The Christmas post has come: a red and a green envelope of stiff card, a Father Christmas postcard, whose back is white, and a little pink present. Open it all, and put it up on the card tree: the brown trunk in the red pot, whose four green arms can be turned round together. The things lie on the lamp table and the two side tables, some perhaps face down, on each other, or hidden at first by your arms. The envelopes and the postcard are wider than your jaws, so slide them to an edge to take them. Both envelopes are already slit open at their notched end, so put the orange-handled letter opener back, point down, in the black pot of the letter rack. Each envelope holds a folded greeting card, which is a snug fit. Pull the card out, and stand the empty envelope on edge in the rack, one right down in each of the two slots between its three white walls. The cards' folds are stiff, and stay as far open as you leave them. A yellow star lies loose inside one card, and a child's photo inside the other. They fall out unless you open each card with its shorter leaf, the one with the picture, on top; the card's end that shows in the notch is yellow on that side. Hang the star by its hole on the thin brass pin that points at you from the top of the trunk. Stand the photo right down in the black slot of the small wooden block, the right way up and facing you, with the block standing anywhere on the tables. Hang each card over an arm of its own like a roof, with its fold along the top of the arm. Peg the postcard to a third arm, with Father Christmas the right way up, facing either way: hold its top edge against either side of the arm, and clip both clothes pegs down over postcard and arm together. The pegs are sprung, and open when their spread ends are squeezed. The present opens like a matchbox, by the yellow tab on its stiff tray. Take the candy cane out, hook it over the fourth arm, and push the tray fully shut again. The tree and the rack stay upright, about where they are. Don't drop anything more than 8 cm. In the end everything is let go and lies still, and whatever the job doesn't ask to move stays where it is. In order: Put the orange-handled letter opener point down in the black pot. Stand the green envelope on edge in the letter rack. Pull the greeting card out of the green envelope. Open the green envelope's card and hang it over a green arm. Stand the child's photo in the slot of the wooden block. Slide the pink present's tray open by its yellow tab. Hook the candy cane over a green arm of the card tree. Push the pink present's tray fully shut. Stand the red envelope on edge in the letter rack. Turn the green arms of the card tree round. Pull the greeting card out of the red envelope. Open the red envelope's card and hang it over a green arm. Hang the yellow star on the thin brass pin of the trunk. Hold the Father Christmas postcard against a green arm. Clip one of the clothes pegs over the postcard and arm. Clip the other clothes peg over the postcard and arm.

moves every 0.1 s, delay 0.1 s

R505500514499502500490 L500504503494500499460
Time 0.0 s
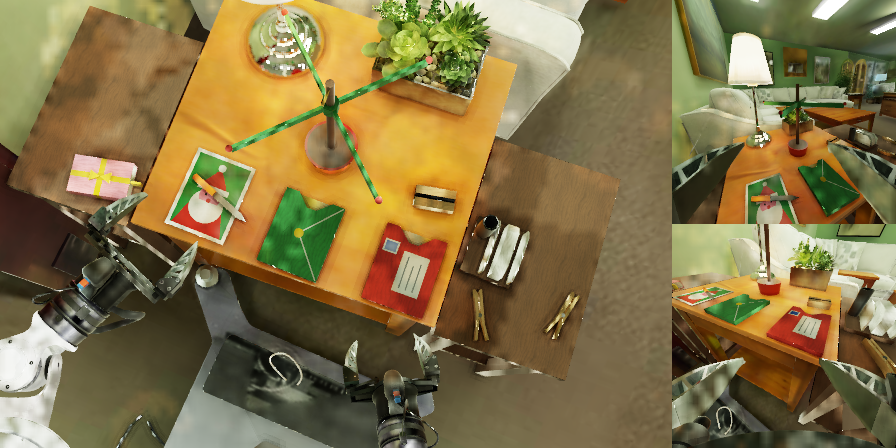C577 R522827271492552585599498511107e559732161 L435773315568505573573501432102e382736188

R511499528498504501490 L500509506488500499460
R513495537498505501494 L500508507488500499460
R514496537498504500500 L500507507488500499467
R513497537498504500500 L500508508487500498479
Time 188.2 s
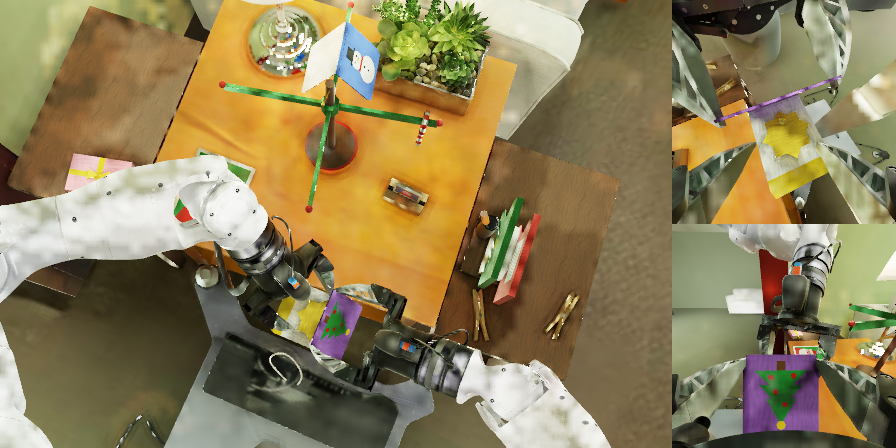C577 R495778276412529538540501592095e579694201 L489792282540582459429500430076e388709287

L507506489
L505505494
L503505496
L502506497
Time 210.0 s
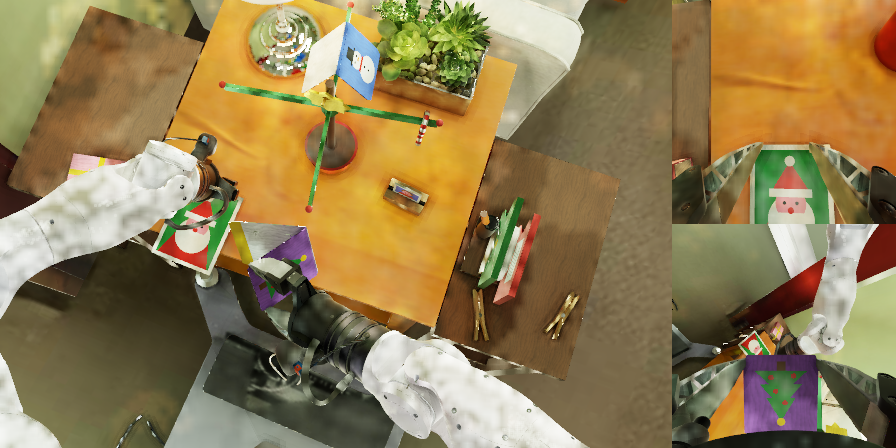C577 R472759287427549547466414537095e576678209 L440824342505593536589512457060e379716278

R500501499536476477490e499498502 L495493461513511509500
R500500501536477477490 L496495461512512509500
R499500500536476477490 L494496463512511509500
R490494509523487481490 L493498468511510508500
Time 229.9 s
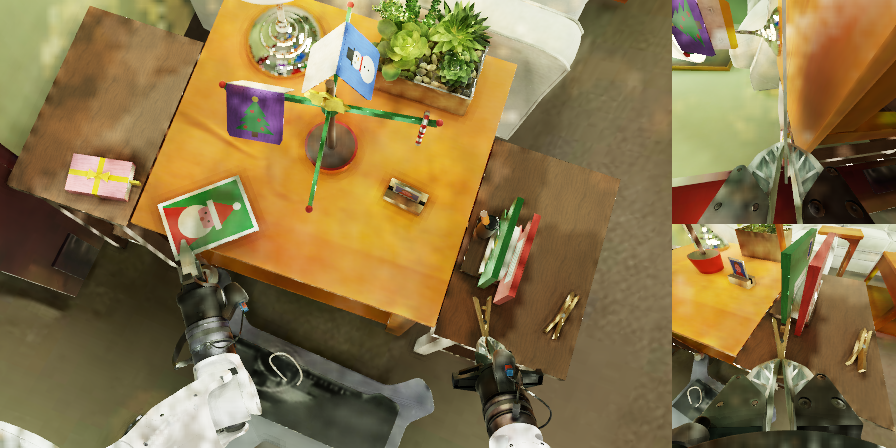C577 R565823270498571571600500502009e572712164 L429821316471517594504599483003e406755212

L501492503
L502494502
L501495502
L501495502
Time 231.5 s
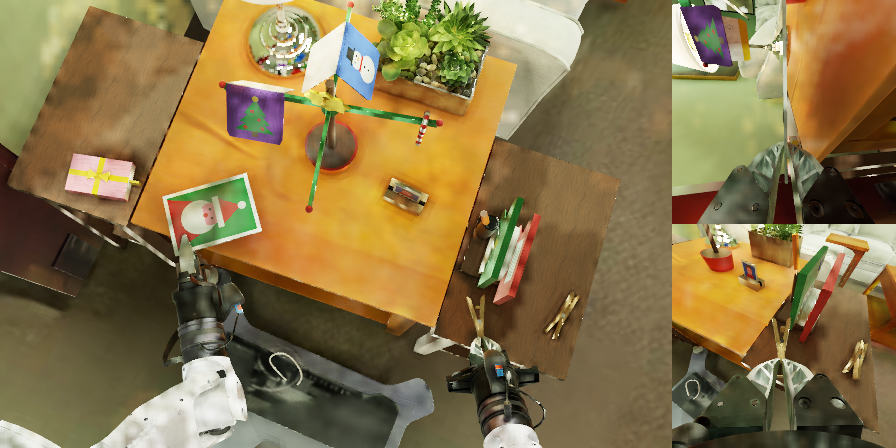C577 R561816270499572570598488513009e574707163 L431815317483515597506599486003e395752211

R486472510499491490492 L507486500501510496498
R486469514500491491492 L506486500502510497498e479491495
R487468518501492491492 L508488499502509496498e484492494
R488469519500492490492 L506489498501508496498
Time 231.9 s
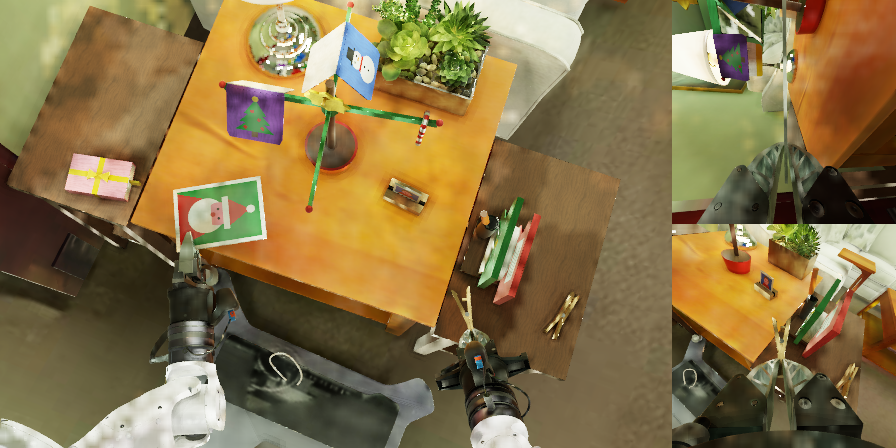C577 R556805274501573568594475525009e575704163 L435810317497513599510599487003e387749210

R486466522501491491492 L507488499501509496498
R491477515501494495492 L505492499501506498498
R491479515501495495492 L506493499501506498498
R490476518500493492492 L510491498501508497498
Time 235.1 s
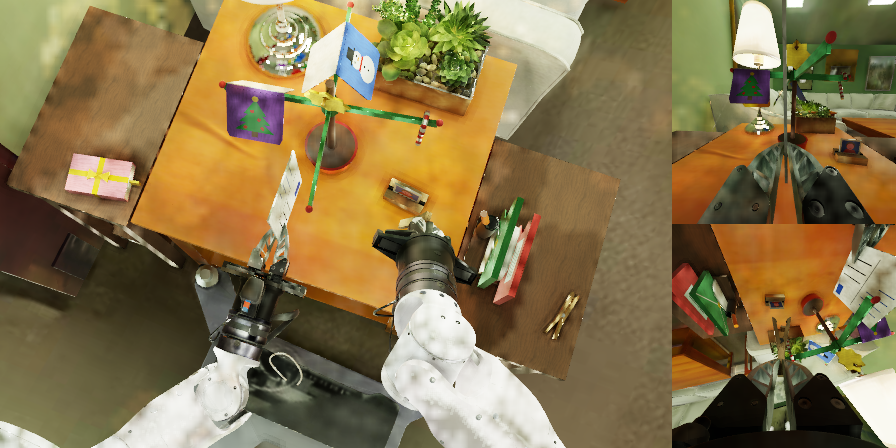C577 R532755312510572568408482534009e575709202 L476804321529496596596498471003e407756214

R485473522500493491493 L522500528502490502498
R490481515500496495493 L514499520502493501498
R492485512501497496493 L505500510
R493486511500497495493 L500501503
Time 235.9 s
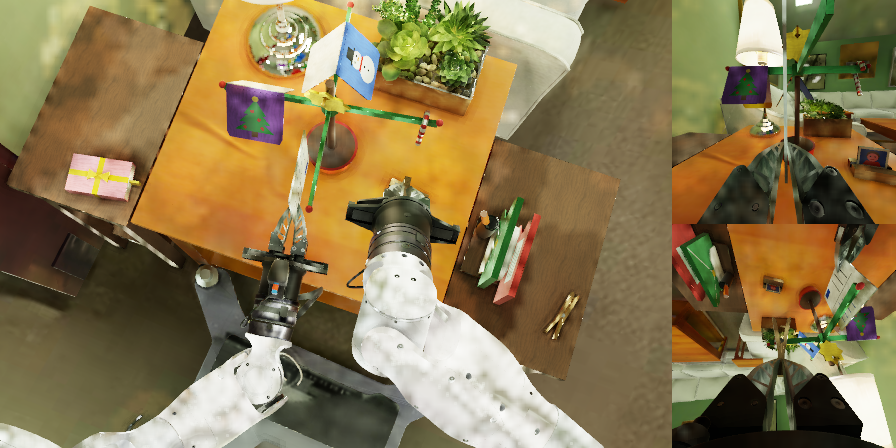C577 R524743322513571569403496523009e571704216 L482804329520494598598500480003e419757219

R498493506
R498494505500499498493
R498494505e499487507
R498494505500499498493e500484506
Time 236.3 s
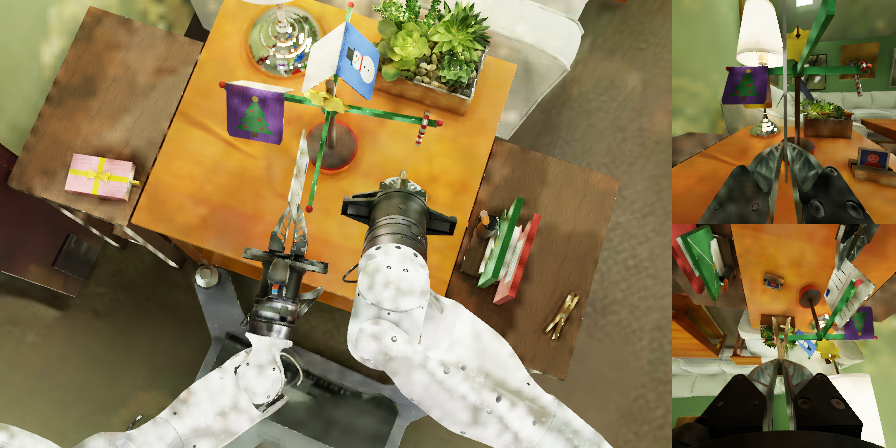C577 R523741324513571569402498520009e571701219 L482804329519494598598500481003e419757219

R500495504
R500497503
R500499502
hold
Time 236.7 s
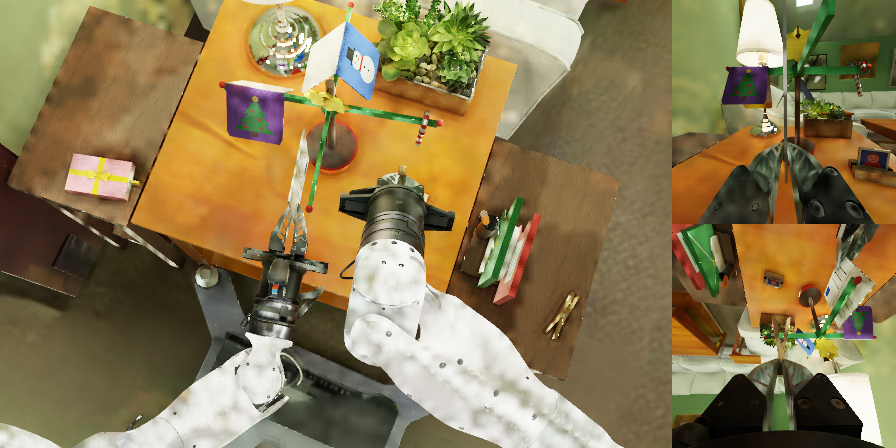C577 R522740324513571569402499520009e570698221 L482804329519494598598500481003e419757220

hold
R501499501
R501498501
R501499501
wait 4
R488500509 L504499501
R476501517 L508499502
R467502521 L511499502
R479501515e486489521 L508500501
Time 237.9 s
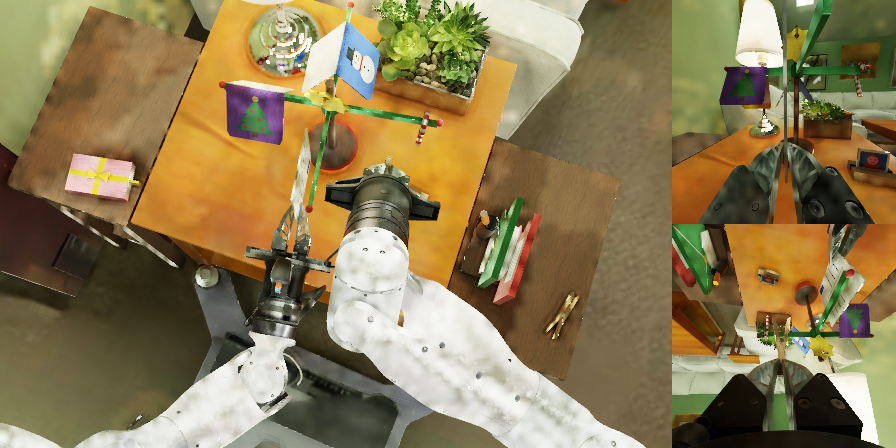C577 R514741330513571569402499520009e565697229 L485804330519494598598500481003e421757220

R479502515e486485520 L507500501
R477501518 L508500501
R470503519 L509499501
R479502514500499499492 L507499500
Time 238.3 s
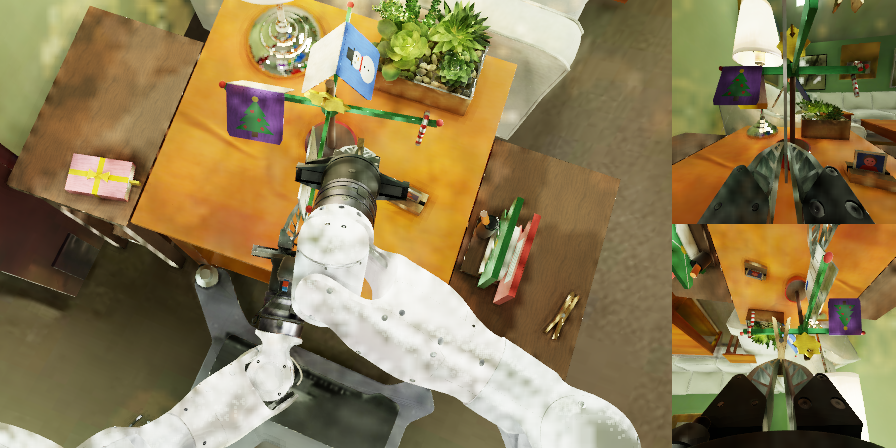C577 R504741337513571569402500520009e558694237 L487804330519494598598500481003e423757221

R483501512e486487514 L505500500
R485501511e487484513 L504501499
R485500511 L504500499
R489501509 L503500499
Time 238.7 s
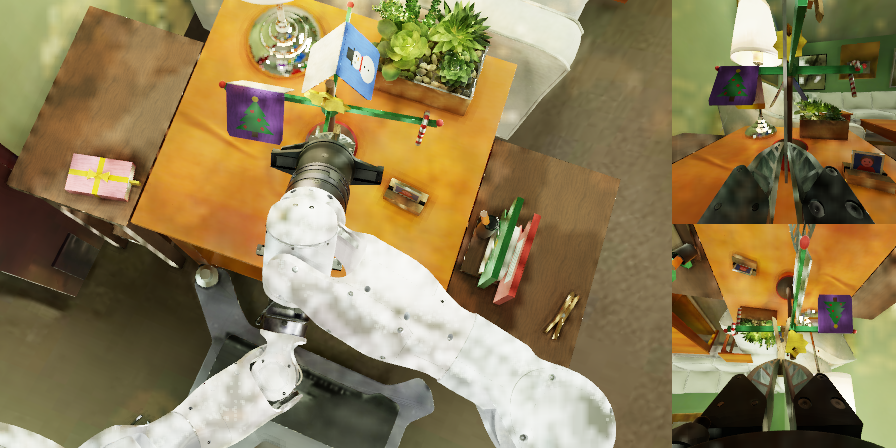C577 R499742341514571570402500519009e553691242 L488804330519494598598500481003e424757222

R490501507 L503500499
R492500505e493489505 L503500499
R493500504e494487504 L503499499
R496499505 L502499500
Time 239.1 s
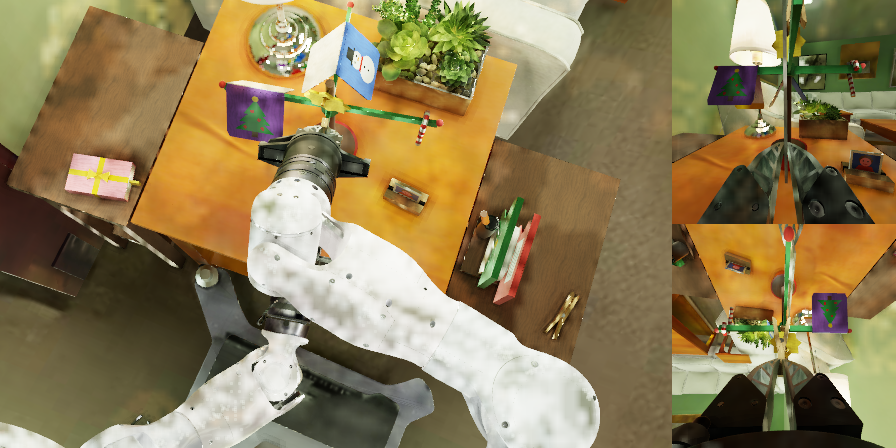C577 R495742343514571570402500519009e549690245 L489804330519494598598500481003e424757222

R495501504 L502500500
R494500504 L502500500
R495500503e495490503 L502500499
R497500502e498490501 L502499499
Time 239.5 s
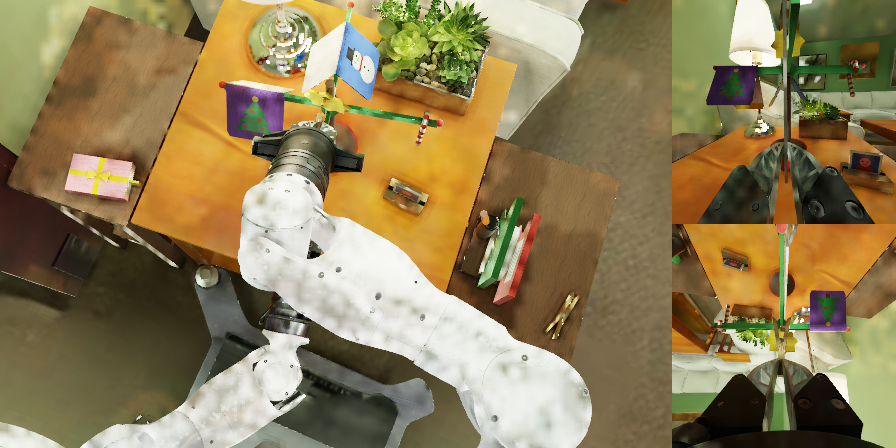C577 R493742345514571569402500519009e547687246 L489804330519494598598500481003e425757222

hold
hold
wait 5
R501508499
R501515497
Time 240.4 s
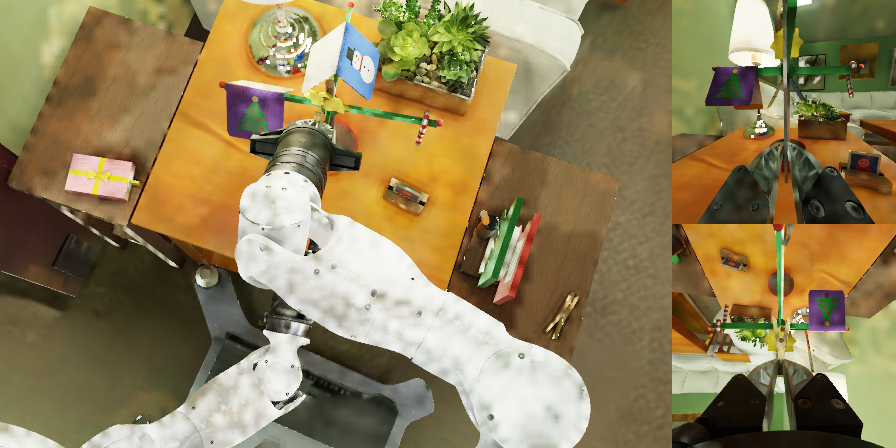C577 R493743345514570570402500519009e547686246 L489804330519494598598500481003e425757222

R501519496
R500518496
R500511498
R500509498e500496500
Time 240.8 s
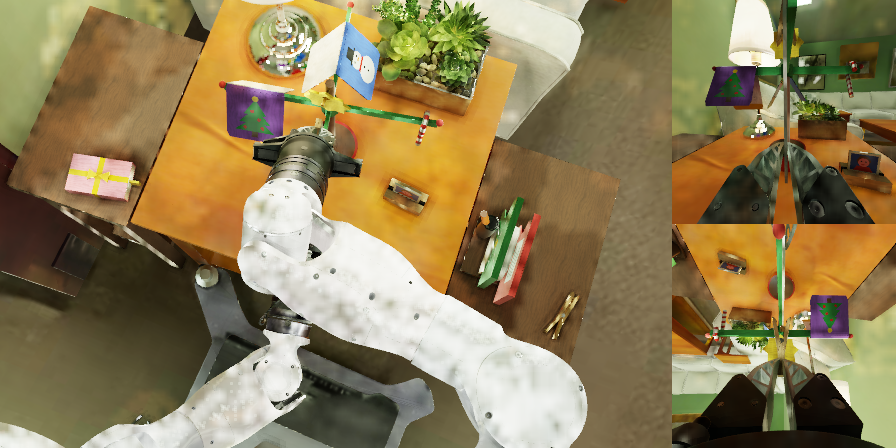C577 R493749344514571569402500519009e547688246 L489804330519494598598500481003e425757222

R500508499e500495500
R501509500
R500508500
R500507500
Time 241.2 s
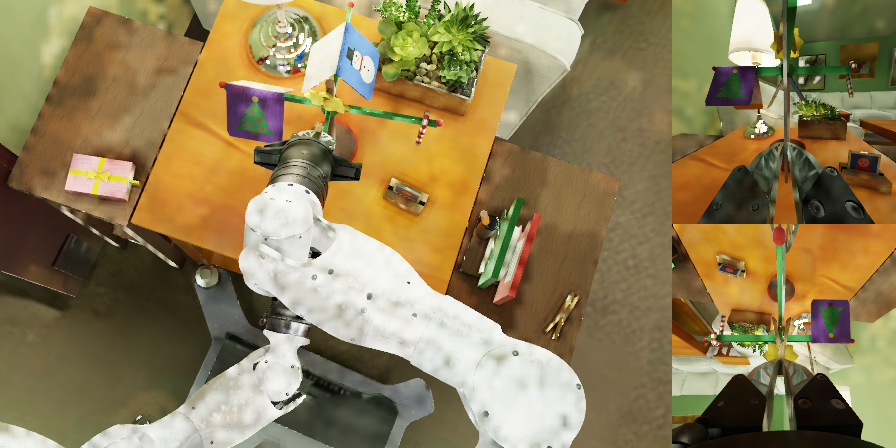C577 R494752344514571570402500519009e547688246 L489804330519494598598500481003e425757222

R500507499
R500508499
R500508499
R500505500
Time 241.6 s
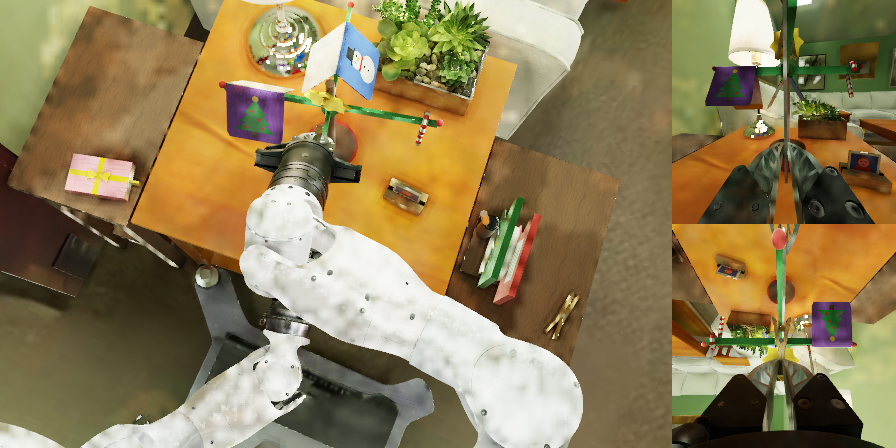C577 R494754344514571570402500519009e547689246 L489804330519494598598500481003e425757222

R500502500
hold
hold
R500503500
R500504500
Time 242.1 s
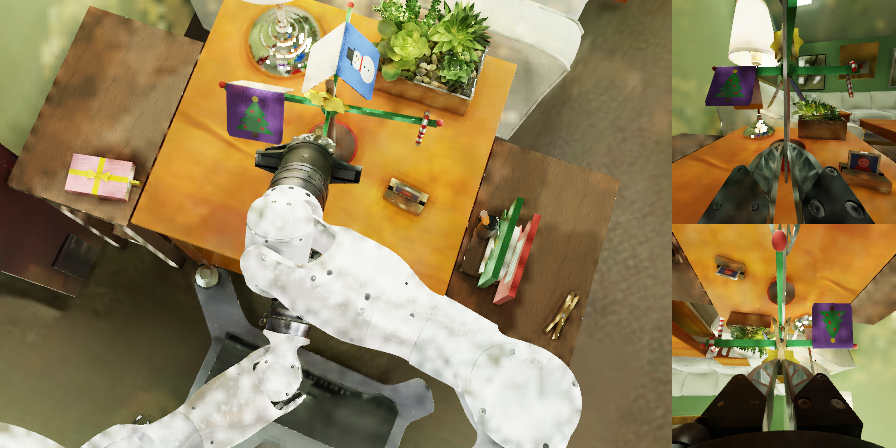C577 R494755344514570570402500519009e547689246 L489804330519494598598500481003e425757222

R500504499
R499503499
R499502499500500500533
R499502499500500500533
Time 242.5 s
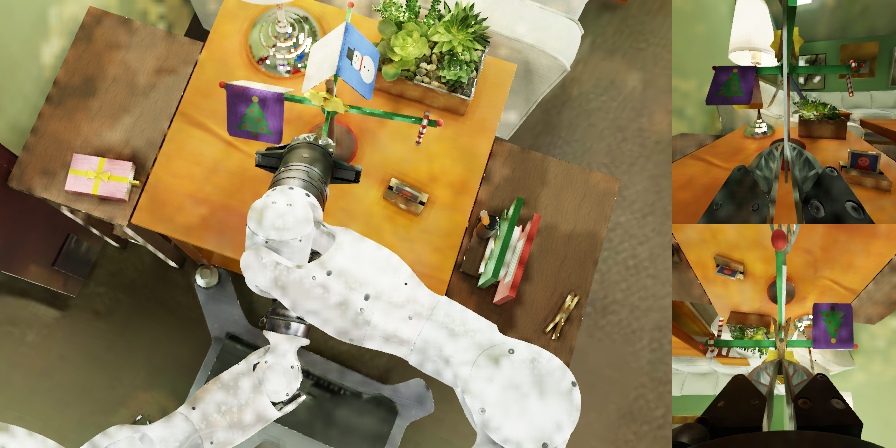C577 R494755344514570570402500519026e546690247 L489804330519494598598500481003e425757222

R500502499500500500523
R500501499500500500505
hold
hold
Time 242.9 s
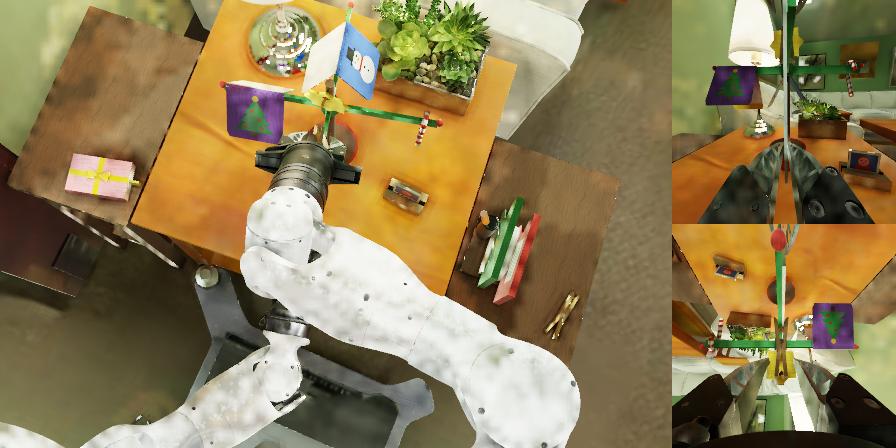C577 R494755343514570570402500520040e547689246 L489804330519494598598500481003e425757222

hold
R498491489
R496480479
R501484477500496496514
R509495478499492492514
R519509477497490487508e515482489
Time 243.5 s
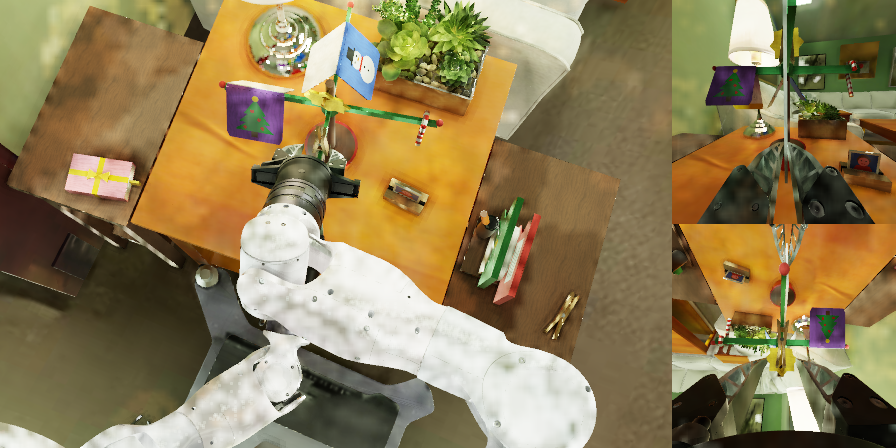C577 R495752334515570569401508513053e551685243 L489804330519494598598500481003e425757222

R523514478498488484500e514481489
R525517478498487483500
R525520476496488484500
R524520477496489484500
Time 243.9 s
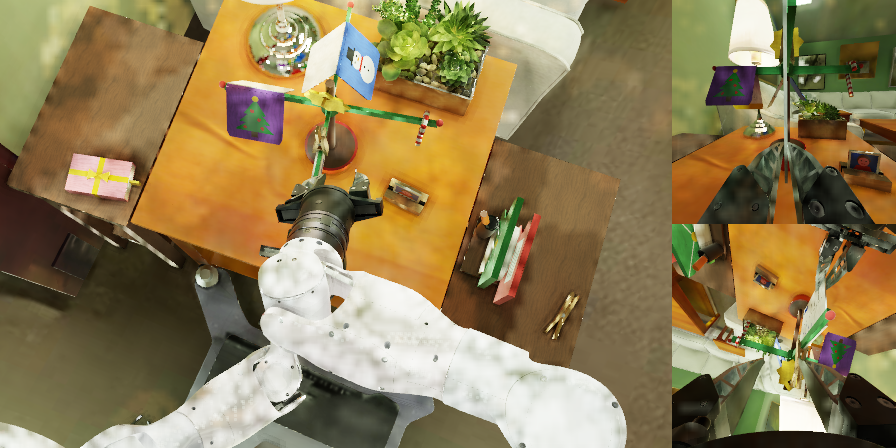C577 R505758326519569570405531495054e557681239 L489804330519494598598500481003e425757222

R524520478496488484500
R523521477496488485500
R525520477496489485500
R515513485497493490500
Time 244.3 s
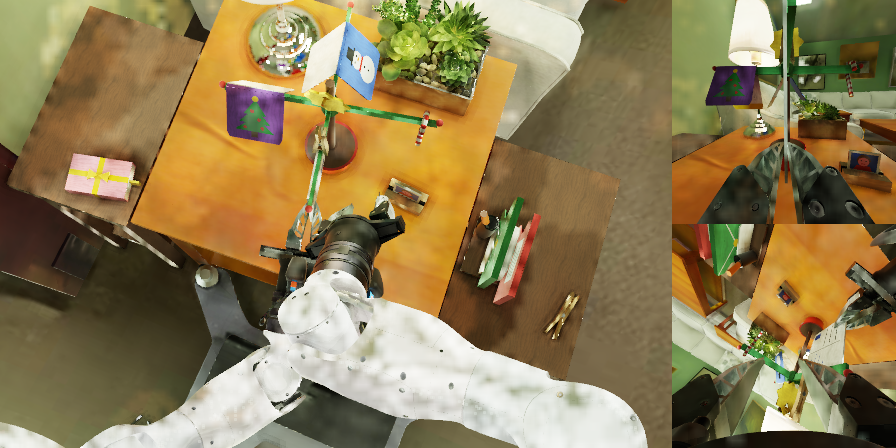C577 R512765318521568570415548480054e560679235 L489804330519494598598500481003e425757222

R515513485496493490500
R519516483496490487500
R516514486497493491500
R516514485496493491500
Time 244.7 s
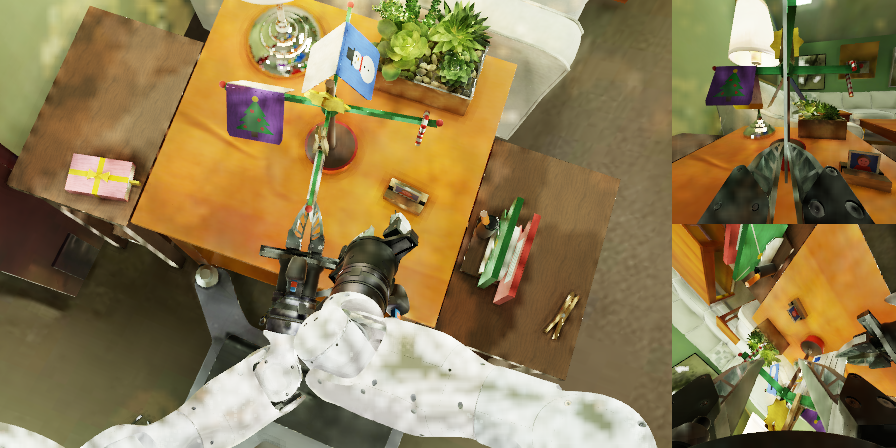C577 R519771312524568569426559467054e562678232 L489804330519494598598500481003e425757222

R519515483496490487500
R516513485496494491500
R516515485496494491500
R520516484496490487500
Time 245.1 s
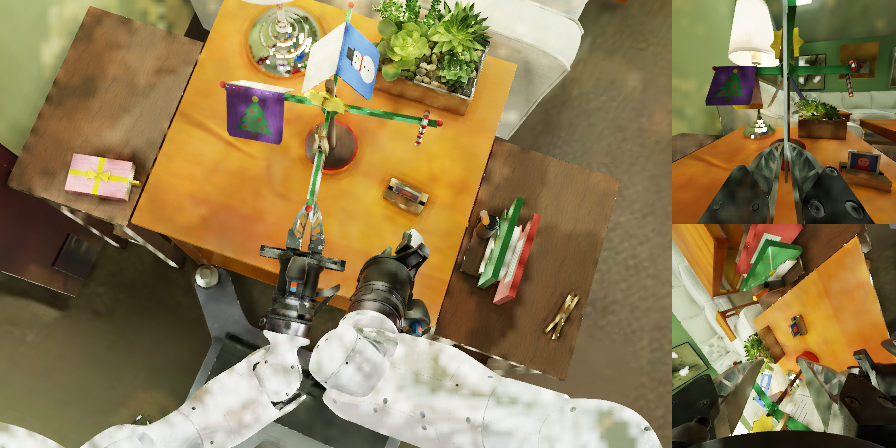C577 R525777307526568569441567456054e564676231 L489804330519494598598500481003e425757222

R517515485496493491500
R517514485495493491500
R521516484495490487500
R516513486496494491500
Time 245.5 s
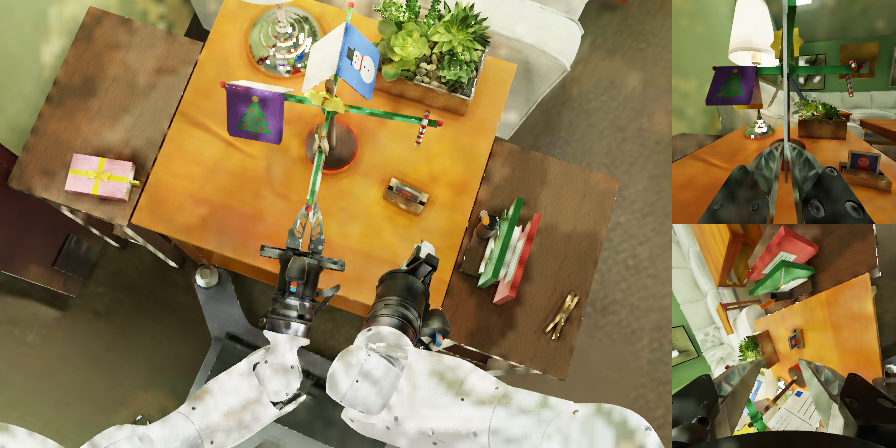C577 R532782301527568568455572447054e564675230 L489804330519494598598500481003e425757222

R516514486496494491500
R520516485495490487500
R517514486495493491500
R518513488495493491500
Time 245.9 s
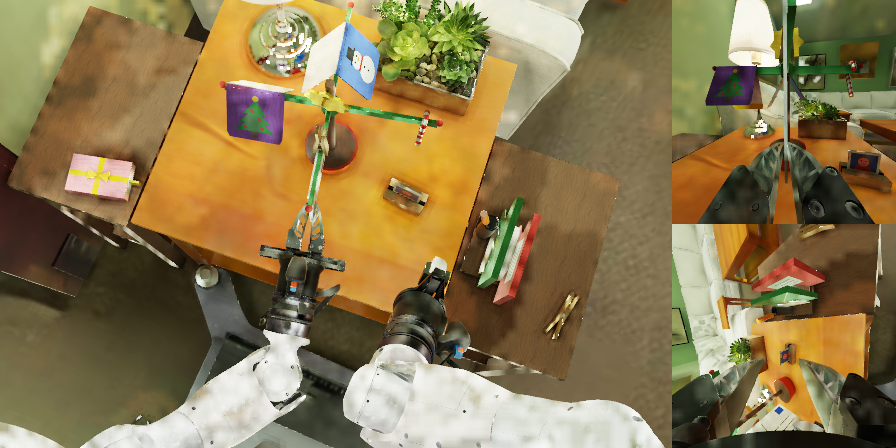C577 R538788295529568567472573437054e563674231 L489804330519494598598500481003e425757222

R522515487495490487500
R519513489496494490500
R518513489495493491500
R522516487494489488500
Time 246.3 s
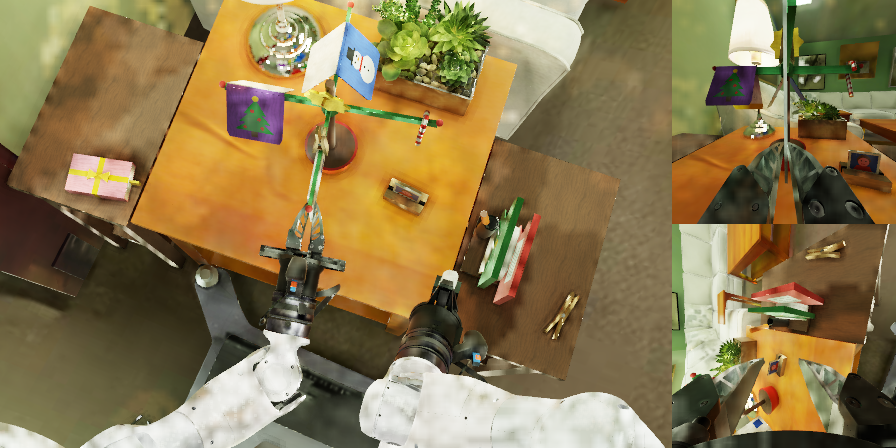C577 R545794291530568566491571430054e560674234 L489804330519494598598500481003e425757222

R530520482493489484500
R530521483493489484500e481502519
R528521484492488485500e478504520
R529519485492487485500
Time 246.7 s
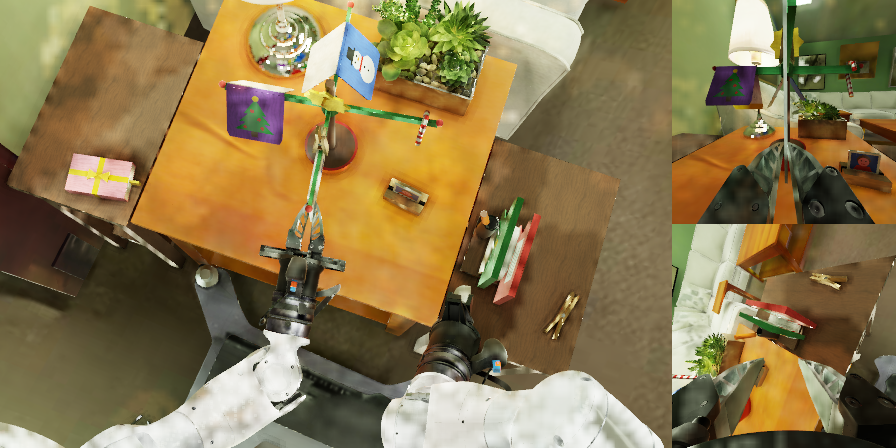C577 R554801285534568565514564425054e555675239 L489804330519494598598500481003e425757222

R530519485492488485500
R530520485491488485500
R529519487491487486500
R530518487492487486500e477517516
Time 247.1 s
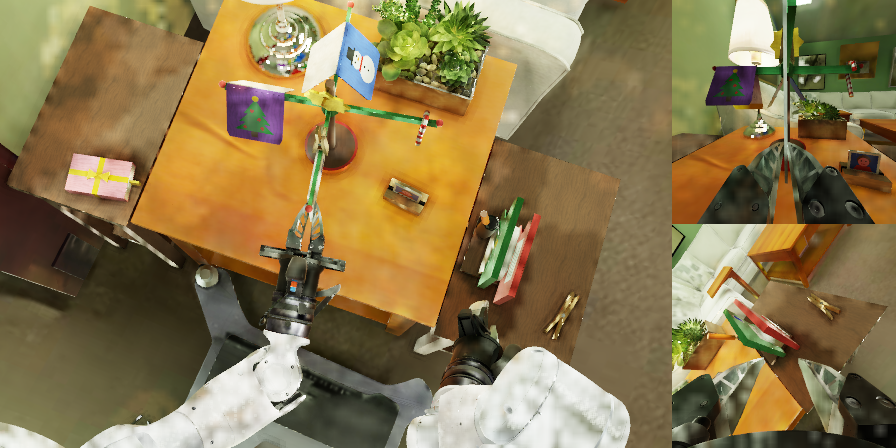C577 R567810278536569563542548423054e547680245 L489804330519494598598500481003e425757222

R531518488492488485500e476520516
R529518489491487485500
R530517491491487486500
R531516491491487486500
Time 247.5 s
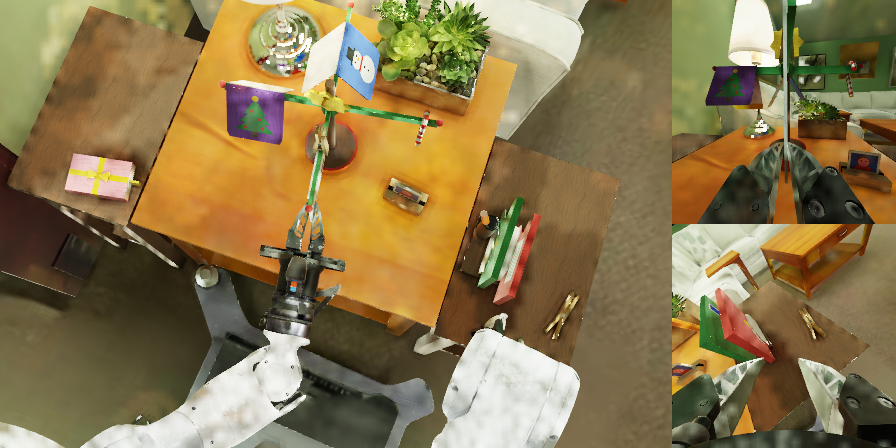C577 R578817273538570560563528428054e541688250 L489804330519494598598500481003e425757222

R519509496495492491500
R516507497495493493500e484515506
R517508498494492492500e482517506
R518509497494492492500
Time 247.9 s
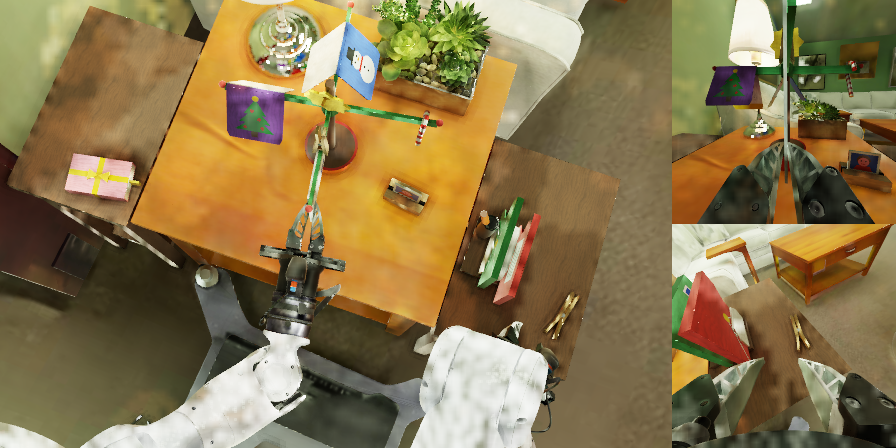C577 R585820271540570559572516432054e537693251 L489804330519494598598500481003e425757222

R511505499497495495500
R510504499498496496500
R509504500498496496500
R510504499497496496500e490512502
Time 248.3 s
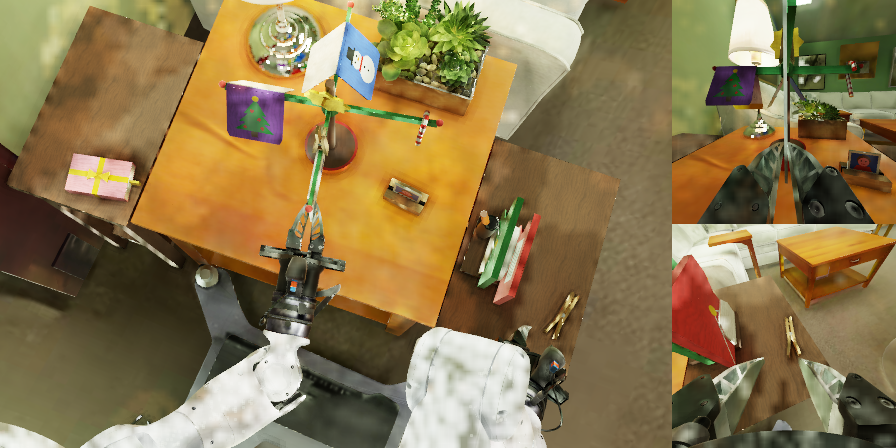C577 R589822270540571558577508436054e534698252 L489804330519494598598500481003e425757222

R507503500498496496500e488511502
R506503501498496497500
R506503500498497497500
R507502501498497497500
